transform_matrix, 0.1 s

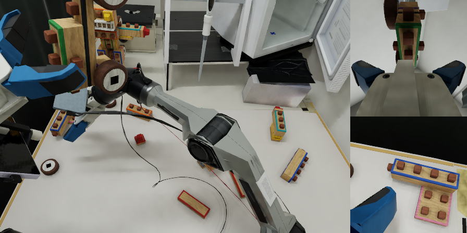R 343 267 113, 6 71 -70, 99 5 14, 75. L 152 121 531, 63 -71 32, 76 65 -4, 29. Camera -136 -16 705, 66 -5 -75, -3 -100 5
right matrix: -0.135 0.989 0.063 0.343 0.700 0.050 0.712 0.267 0.701 0.140 -0.699 0.113; gripper: 0.075
left matrix: 0.179 0.760 0.625 0.152 -0.273 0.649 -0.710 0.121 -0.945 -0.044 0.323 0.531; gripper: 0.029

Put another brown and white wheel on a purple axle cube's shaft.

right matrix: -0.129 0.991 0.031 0.315 0.713 0.071 0.698 0.291 0.689 0.112 -0.716 0.085
left matrix: 0.174 0.758 0.629 0.153 -0.283 0.650 -0.705 0.122 -0.943 -0.055 0.328 0.532; gripper: 0.000
